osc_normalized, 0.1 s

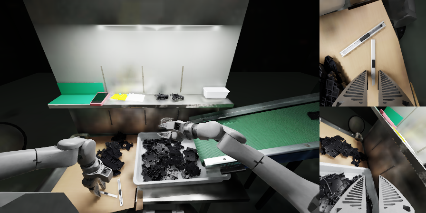R 349 13 258, 59 64 -49, 74 -20 64, 35. L 135 333 19, 0 1 -100, -97 25 0, 29. Base. Camera -233 23 759, 86 -1 -51, 0 -100 0

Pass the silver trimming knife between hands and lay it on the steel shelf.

[0.000, 0.000, 0.000, 0.000, 0.000, 0.000, 0.41, -0.001, 0.006, 0.001, 0.000, 0.000, 0.000, 0.50, 0.000, 0.000, 0.000]
